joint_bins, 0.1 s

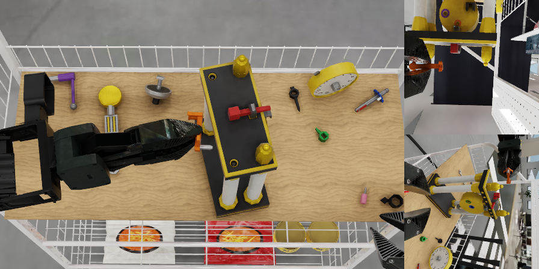R joints -17 -89 59 -118 -61 -17 10, 425 -209 187, 60 72 -34, 77 -64 1, 20. L joints -48 37 -50 -57 134 68 -19, 523 46 272, 20 -98 8, 5 9 100, 7. Camera 238 30 1025, 35 0 -94, 1 -100 0

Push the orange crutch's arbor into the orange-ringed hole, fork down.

128 128 128 128 128 128 128 54 128 128 123 132 153 129 149 1
